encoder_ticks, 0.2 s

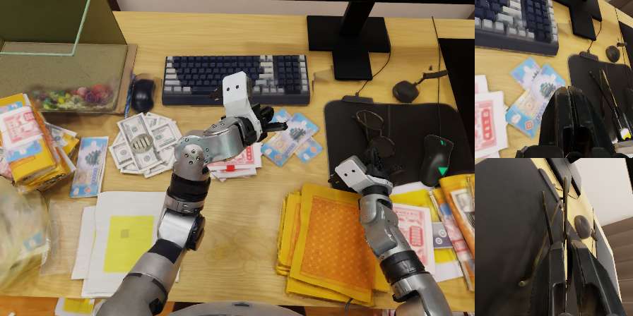R joints -19 -54 28 8 5 18 -18, 376 -292 59, 96 -15 -25, 15 -50 85, 6. L joints -67 -2 3 15 -82 60 62, 401 -51 170, 68 -49 -55, -15 -82 55, 0. Camera 80 0 701, 38 1 -92, 4 -100 0
1829,1436,2366,2135,2109,2249,1848,6,1287,2023,2086,2223,1116,2726,2748,0

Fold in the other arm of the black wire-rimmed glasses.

1829,1437,2364,2141,2105,2243,1857,45,1287,2023,2086,2223,1116,2726,2748,0
